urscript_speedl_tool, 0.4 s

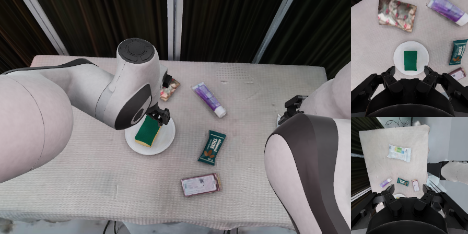R 234 514 154, 0 100 5, -6 5 -100, 85. L -84 724 299, -4 100 -1, 92 3 -40, 85. Camera 848, 1 92 38, 100 -1 0

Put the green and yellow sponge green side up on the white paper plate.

speedl(in_tool([0.000, 0.000, 0.000, 0.00, 0.00, 0.00]), a=5) # right
rq_move(0) # right
speedl(in_tool([0.001, 0.001, 0.000, 0.01, -0.01, 0.00]), a=5) # left
rq_move(1) # left
